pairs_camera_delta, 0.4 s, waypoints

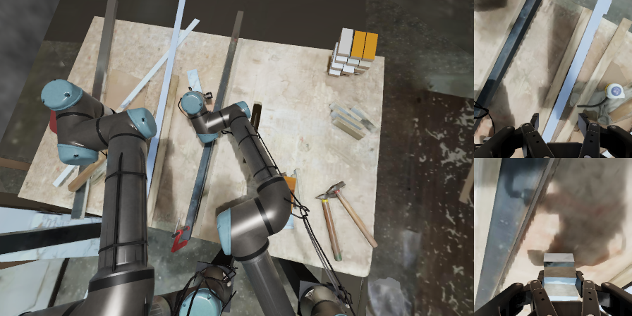R -187 -292 1005, -10 -33 94, -95 30 0, 51. L -387 -82 773, 6 21 98, -96 30 0, 66. Camera 935, -7 -23 -97

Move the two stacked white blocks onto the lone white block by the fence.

R: position x=-1 y=+2 z=+5 rotation rx=-0.2 ry=-0.1 rz=-0.1 grip=-39 | L: position x=+0 y=+0 z=+0 rotation rx=-0.1 ry=+0.0 rz=+0.0 grip=-1
